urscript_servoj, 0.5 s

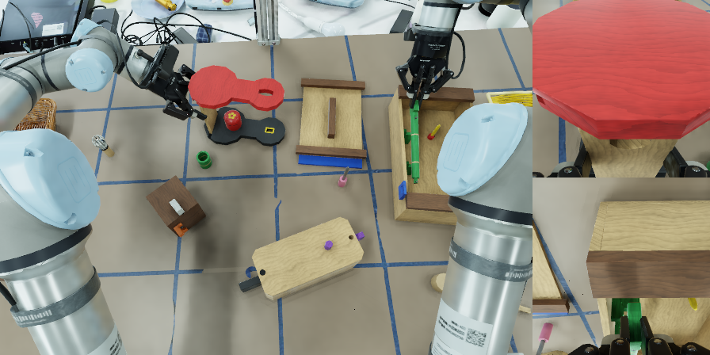R joints 80 -36 42 -63 -91 -2, 681 -355 109, -56 8 -83, -13 -99 -1, 13. L joints -81 -137 -70 -87 45 122, 717 169 88, -17 -74 -65, -98 22 0, 64. Camera 174 -3 817, 41 3 -91, -3 -100 -4
servoj([1.4033, -0.6265, 0.7290, -1.0992, -1.5840, -0.0419]) # right
rq_move(219) # right
servoj([-1.4063, -2.3853, -1.2211, -1.5258, 0.7868, 2.1374]) # left
rq_move(68) # left

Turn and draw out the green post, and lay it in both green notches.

servoj([1.4020, -0.6237, 0.7452, -1.1173, -1.5814, -0.0424]) # right
rq_move(255) # right
rq_move(186) # left
